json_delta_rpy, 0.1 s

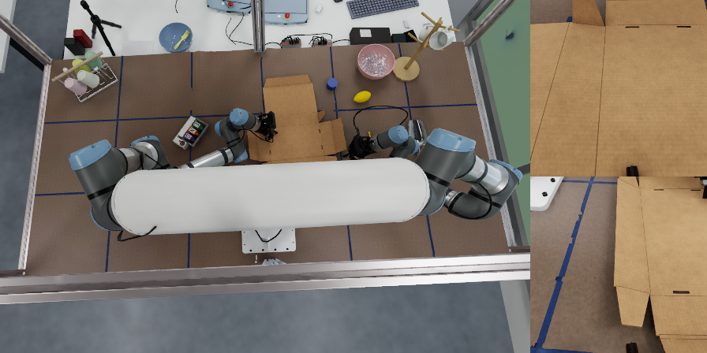R 313 -406 74, -4 57 -82, 100 6 0, 0. L 480 -59 17, 3 -57 -82, -100 -5 0, 0. Camera -148 13 1628, 24 0 -97, -5 -100 -1

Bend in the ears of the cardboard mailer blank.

{"right": {"position": {"x": -1.1, "y": 2.5, "z": -12.6}}}
